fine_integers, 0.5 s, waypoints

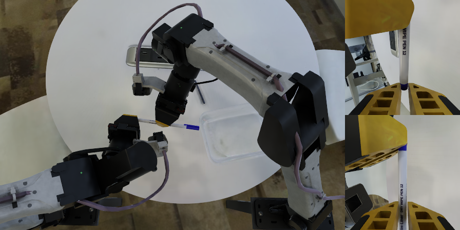R 217 40 128, -57 37 -73, 75 -11 -65, 8. L 215 114 125, 83 -10 -55, -55 5 -84, 6. Camera 40 9 710, 31 1 -95, 2 -100 0
21685,3951,12796,-19065,-14777,3157,789,21469,11363,12535,-15536,17249,-9422,634

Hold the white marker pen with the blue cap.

22269,2668,10614,-19411,-15171,3744,0,22343,15429,11896,-15080,15916,-8148,0
